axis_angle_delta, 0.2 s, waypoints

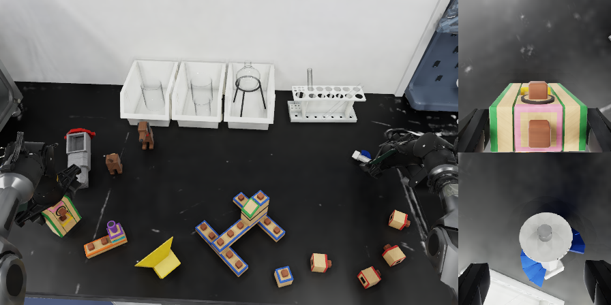R 612 -354 49, 57 20 -80, -64 72 -27, 65. L 375 442 107, 11 24 -96, 89 -46 -1, 63. Camera -1 24 766, 65 3 -76, 5 -100 0

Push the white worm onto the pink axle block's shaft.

right position: 0.4 0.7 -0.4; rotation: 0.75 0.25 0.61 1.4; gripper: 6.4
left position: 0.0 0.0 0.0; gripper: 2.2
